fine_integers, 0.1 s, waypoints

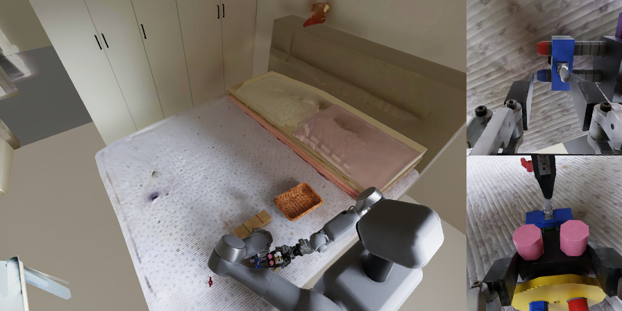R 340 50 78, 37 78 -50, 90 -43 1, 64. L 377 122 104, 4 0 -100, -45 -89 -2, 34. Camera 41 520 1495, 56 -40 -73, -58 -81 0
34033,4999,7788,-19742,-12593,-11462,6399,37712,12218,10407,-30473,7249,-603,3380

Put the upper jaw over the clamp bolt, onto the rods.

34017,5127,7967,-19879,-12614,-11441,4388,39282,18253,10247,-30435,7007,-264,3506
